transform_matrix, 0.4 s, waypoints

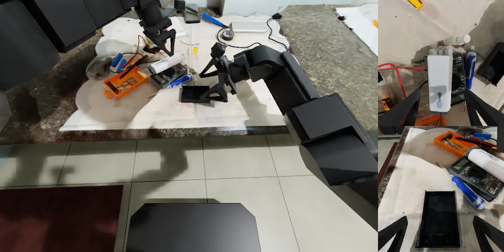R 586 -24 48, 1 84 -54, 100 -2 0, 89. L 710 96 86, -6 -28 -96, -83 -52 21, 61. Base. Camera 217 23 438, 50 0 -87, 0 -100 0
right matrix: 0.007 1.000 0.014 0.586 0.540 -0.016 0.842 -0.024 0.842 0.002 -0.540 0.048; gripper: 0.089
left matrix: 0.559 -0.827 -0.058 0.710 -0.804 -0.523 -0.284 0.096 0.204 0.205 -0.957 0.086; gripper: 0.061
base: 0.000 0.000 0.000

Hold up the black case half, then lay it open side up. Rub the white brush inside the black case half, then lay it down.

right matrix: 0.013 1.000 0.010 0.585 0.522 -0.015 0.853 -0.018 0.853 -0.006 -0.522 0.048
left matrix: 0.567 -0.822 -0.062 0.710 -0.796 -0.527 -0.297 0.095 0.211 0.218 -0.953 0.085
